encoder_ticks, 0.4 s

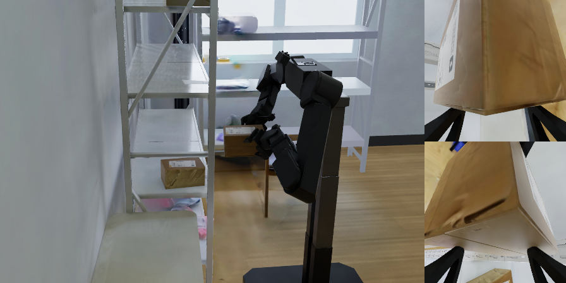R joints 2 74 57 -138 25 -4 12, 200 -145 348, 53 75 -39, 60 0 80, 72. L joints 26 -40 -80 137 -17 -13 -46, 211 -6 342, 49 -74 -46, -63 6 -77, 73. Camera 554 1788 1030, -9 -93 -34, -100 10 0
2074,2887,2701,481,2328,1999,2185,72,2344,1596,1137,3610,1852,1898,1524,73

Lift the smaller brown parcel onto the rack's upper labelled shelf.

2105,3158,2694,439,2229,1813,2000,74,2423,1820,1163,3651,1985,1829,1289,74
